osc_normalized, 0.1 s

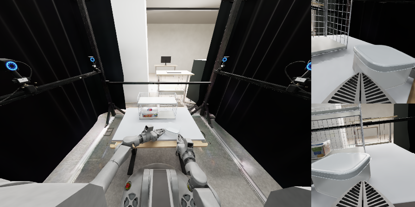R 385 -167 26, 97 1 -23, -2 -99 -11, 0. L 445 -46 24, 59 -78 -23, -78 -62 11, 0. Base. Camera -123 26 621, 87 1 -49, 1 -100 0

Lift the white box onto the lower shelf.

[0.000, 0.014, 0.004, 0.000, 0.000, 0.000, 1.00, -0.023, -0.032, 0.005, -0.002, -0.003, -0.009, 1.00, 0.000, 0.000, 0.000]
